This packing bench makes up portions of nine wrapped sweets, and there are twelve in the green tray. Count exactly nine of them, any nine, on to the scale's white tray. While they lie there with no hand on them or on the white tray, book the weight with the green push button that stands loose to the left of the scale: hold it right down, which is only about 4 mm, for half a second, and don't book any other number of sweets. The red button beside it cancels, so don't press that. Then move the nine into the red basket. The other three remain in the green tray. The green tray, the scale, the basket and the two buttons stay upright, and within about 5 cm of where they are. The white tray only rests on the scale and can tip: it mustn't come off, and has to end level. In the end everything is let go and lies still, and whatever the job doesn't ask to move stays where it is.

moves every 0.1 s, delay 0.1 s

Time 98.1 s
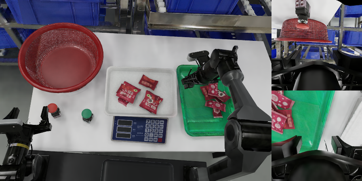C566 R580683342498600508403500477064 L426676307495530595400505493086

R544506519500520499500
R543510518500518499500
R542513517499516499500
R541516517499515499500
R540517516499513499500
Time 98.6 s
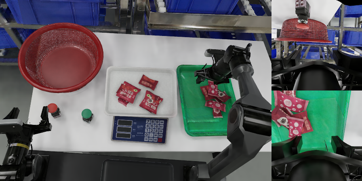C566 R598690349499600505400499504064 L426676307495530595400505493086

R539518516499513499500
R539517517499512499500
R536520516499511498500
R531520513499509498500
R523512509501507498500
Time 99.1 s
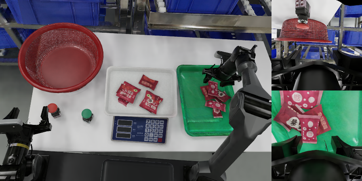C566 R610701354498600500402498518064 L426676307495530595400505493086

R516509507501504498500
R511507507502502498500
R509507506502502498500
R509505505502502498500
R509502505
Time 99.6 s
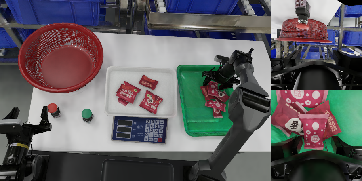C566 R613711355497600497402498522064 L426676307495530595400505493086

R508497504
R508492503502501498500
R508489503502501498500
R508489503502501498500
R507488502502501498500
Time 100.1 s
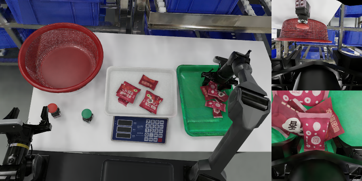C566 R613714355497600497403498522064 L426676307495530595400505493086

R507488502502501498500
R506492502
R505496501
R503500501
R501504501
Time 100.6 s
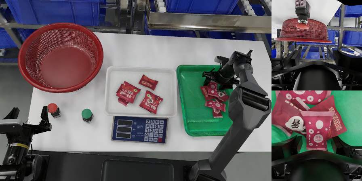C566 R615713356498600498403498523064 L426676307495530595400505493086

R501506501
R501506501
R501505500
R500504499
R500503499
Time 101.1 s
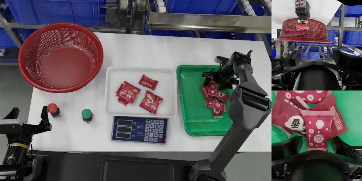C566 R615713356498600499403499523064 L426676307495530595400505493086

R501503499
R501503500
R500502500
hold
hold
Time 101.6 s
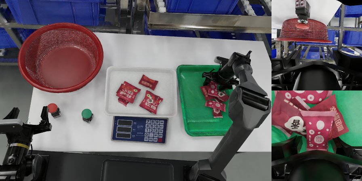C566 R615714356499600499403499523064 L426676307495530595400505493086

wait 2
R500500500500500500495
R500500500500500500495
R500500500500500500492
R500500500500500500492
R500500500500500500492
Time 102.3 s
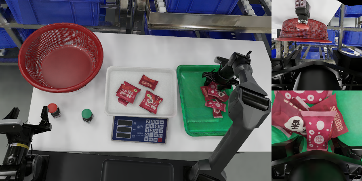C566 R615714356499600499403499523055 L426676307495530595400505493086

R500500500500500500492
R500500500500500500492
R500500500500500500492
R500500500500500500492
R500500500500500500492
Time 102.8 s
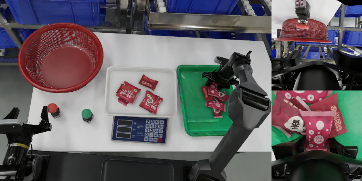C566 R615714356499600499403499523041 L426676307495530595400505493086

R500500500500500500492
R500500500500500500492
R500500500500500500495
R500500500500500500495
R500492500500500500506
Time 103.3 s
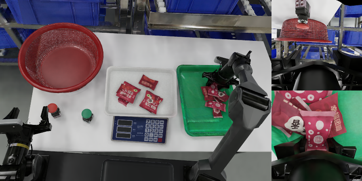C566 R615714356499600499403499523038 L426676307495530595400505493086

R500485500
R500468500503500499500
R500452499506500498500
R500438499509500497500
R499435498510500497500
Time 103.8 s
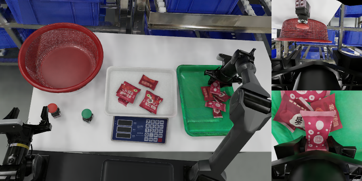C566 R615706356500600503403499523038 L426676307495530595400505493086

R499436496509500497500
R499437496509500497500
R499457497506500498500
R500475500504500498500
R501489502
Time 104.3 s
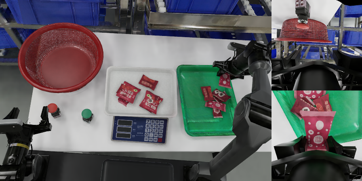C566 R615684355504599513403501523038 L426676307495530595400505493086

R501495502
R500495502
R500495503
R500495503
R500495502
R499497501
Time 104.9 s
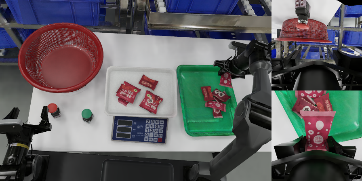C566 R615682355505599514403501523038 L426676307495530595400505493086

R499498501
hold
hold
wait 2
R486501498500501501500
R472501497500502502500
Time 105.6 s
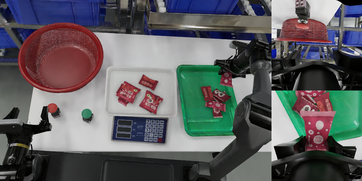C566 R615682355505599514403502524038 L426676307495530595400505493086

R461501495500503503500
R458502496500503503500
R458502497501503503500
R459503497501504503500
R459503497501504503500
